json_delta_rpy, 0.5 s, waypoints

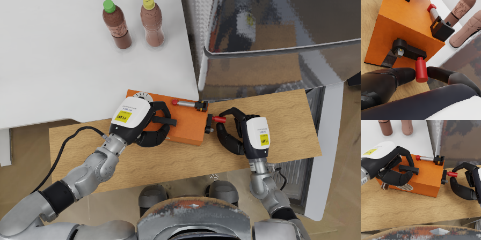R 289 -108 76, 52 76 -38, 80 -28 53, 16, tips -19 106 185, -18 136 193, -18 100 111, -38 101 108, -57 106 101. L 277 49 132, 0 -77 -63, 97 -15 19, 16, tips 9 107 186, 12 138 193, 12 102 112, 31 108 109, 50 113 101. Camera 117 22 891, 21 -1 -98, -5 -100 0

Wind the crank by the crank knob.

{"right": {"position": {"x": -17.7, "y": 4.4, "z": -31.5}, "rotation": {"roll": -0.1, "pitch": 0.0, "yaw": 0.7}, "grip": 0.00, "thumb": {"thumb_x": 0.1, "thumb_y": -0.5, "thumb_z": 0.3}, "index": {"index_x": 0.0, "index_y": -0.2, "index_z": -0.1}, "middle": {"middle_x": -0.1, "middle_y": -0.1, "middle_z": 0.3}, "ring": {"ring_x": 0.0, "ring_y": 0.0, "ring_z": -0.1}, "little": {"little_x": -0.1, "little_y": -0.1, "little_z": 0.2}}, "left": {"position": {"x": -2.9, "y": 0.2, "z": -3.0}, "rotation": {"roll": 0.5, "pitch": 0.9, "yaw": -0.4}, "grip": 0.00, "thumb": {"thumb_x": 0.1, "thumb_y": -0.4, "thumb_z": 0.3}, "index": {"index_x": 0.0, "index_y": -0.2, "index_z": -0.1}, "middle": {"middle_x": 0.0, "middle_y": 0.0, "middle_z": -0.1}, "ring": {"ring_x": 0.0, "ring_y": 0.0, "ring_z": -0.1}, "little": {"little_x": 0.0, "little_y": 0.0, "little_z": -0.1}}}
